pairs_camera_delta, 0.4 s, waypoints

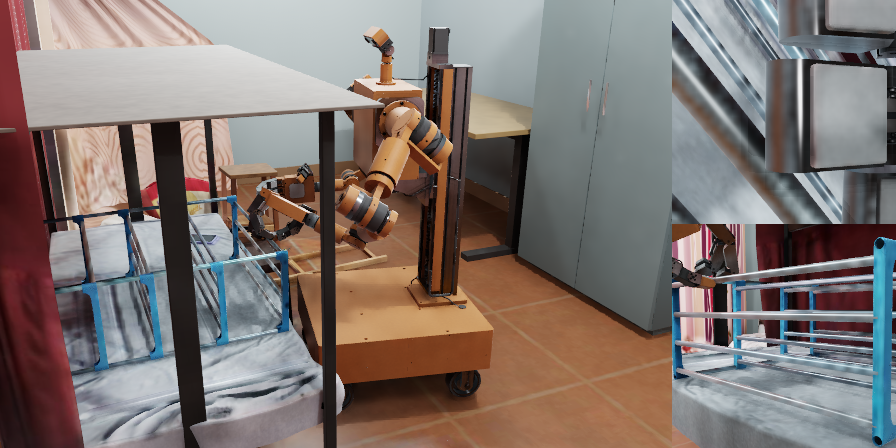R -180 -140 2566, 23 22 -95, 56 -83 -6, 114, tips -130 -31 147, -226 -161 109, -204 -194 105, -175 -219 94. L -225 48 2017, -34 93 17, -79 -18 -58, 0, tips -140 69 118, -121 91 111, -67 84 91, -45 108 82. Base. Camera 964, 0 -94 -34

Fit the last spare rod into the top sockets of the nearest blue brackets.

R: position x=+0 y=+0 z=+0 grip=-1 thumb thumb_x=-1 thumb_y=-1 thumb_z=-1 index index_x=+1 index_y=+0 index_z=+0 middle middle_x=+0 middle_y=+0 middle_z=+0 ring ring_x=+1 ring_y=+0 ring_z=+0 | L: position x=-3 y=+2 z=-1 rotation rx=-0.2 ry=+0.6 rz=+0.0 thumb thumb_x=+0 thumb_y=+0 thumb_z=+0 index index_x=+0 index_y=+0 index_z=+1 middle middle_x=+0 middle_y=+0 middle_z=-1 ring ring_x=+0 ring_y=+0 ring_z=+0 | base forward=+0 left=+0 turn_left=+0.0
